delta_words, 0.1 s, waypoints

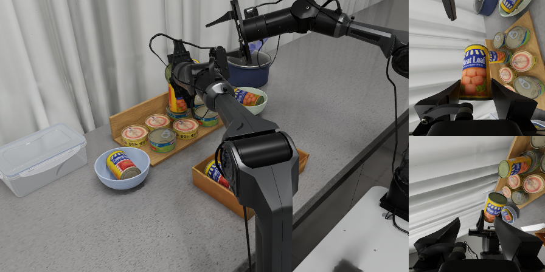R 24 330 903, -96 29 4, 28 93 -23, 68. L -66 398 857, -28 37 88, 17 93 -34, 54. Camera 623, 0 57 82, 100 0 0

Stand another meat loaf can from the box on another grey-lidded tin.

R right 0 tipaway 0 open 1 L right 1 up 54 away 2 tipaway 10 tipleft 1 close 41
